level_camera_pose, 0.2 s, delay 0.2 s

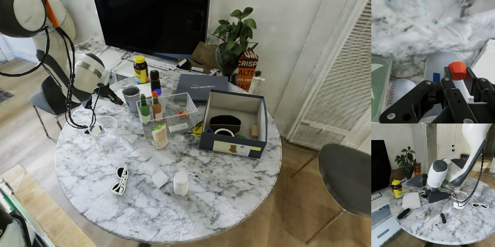R -319 654 824, 40 86 31, -59 -2 81, 24. Camera 731, 1 70 72, 100 -2 0
R420663456540586531441498581024

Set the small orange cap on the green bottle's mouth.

R426638445541587529442500582000
